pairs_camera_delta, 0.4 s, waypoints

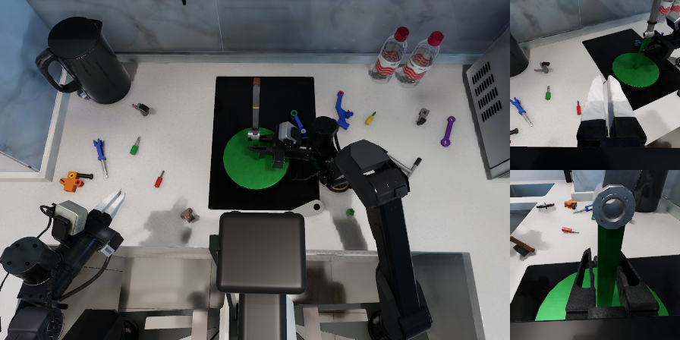R -2 -68 887, -99 -10 6, 11 -94 32, 16. L -267 50 663, 42 -74 53, 90 41 -16, 0. Camera 929, -1 -32 -95

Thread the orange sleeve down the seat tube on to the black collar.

R: position x=-5 y=+12 z=-41 rotation rx=+4.9 ry=-4.9 rz=-7.0 grip=-16 | L: position x=+0 y=+0 z=-1 rotation rx=+0.1 ry=+0.0 rz=+0.1
